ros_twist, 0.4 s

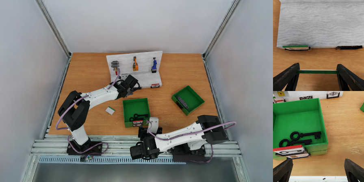R 94 -68 138, 80 3 -60, -1 -100 -6, 75. L 355 77 105, 61 3 -79, 9 -100 3, 55. Camera -156 5 951, 50 0 -86, 0 -100 1

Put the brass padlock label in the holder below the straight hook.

right_twist: {linear: {x: 0.110, y: -0.248, z: -0.035}, angular: {x: 0.24, y: 0.48, z: -0.68}}
right_gripper: {position: 0.076}
left_twist: {linear: {x: 0.029, y: -0.149, z: -0.069}, angular: {x: 0.06, y: -0.05, z: -0.01}}
left_gripper: {position: 0.014}
